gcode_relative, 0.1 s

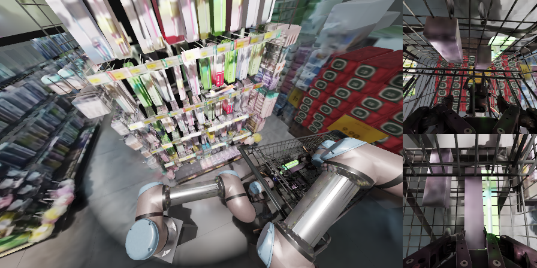R 660 -580 549, -4 8 -100, 84 54 1, 34. L 537 -441 621, 53 -84 -8, 84 54 0, 88. Camera 106 19 1564, 59 25 -77, 24 -96 -13

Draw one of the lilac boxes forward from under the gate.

T1 G91 G1 X1.9 Y-1.7 Z0.3 A0.0 B0.0 C0.0 S0.0
